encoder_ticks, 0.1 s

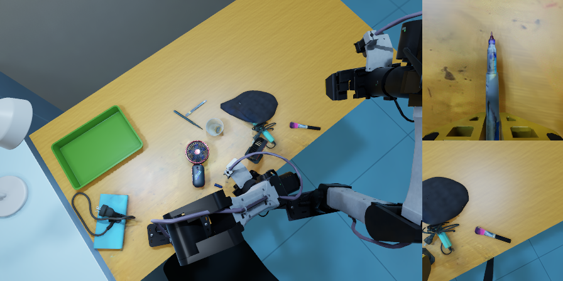R joints -13 76 97 -83 -6 -11, 275 -274 314, 49 0 -87, 0 -100 -1, 94. L joints -78 100 52 -50 -20 -113, 109 5 13, 32 21 -93, 55 -83 0, 7. Camera 48 107 868, 25 -4 -97, -18 -98 -1
1902,2915,3153,1107,1978,1926,94,1161,3191,2641,1476,1820,768,7

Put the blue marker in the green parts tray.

1921,2914,3147,1113,1981,1930,89,1165,3176,2660,1434,1822,766,0
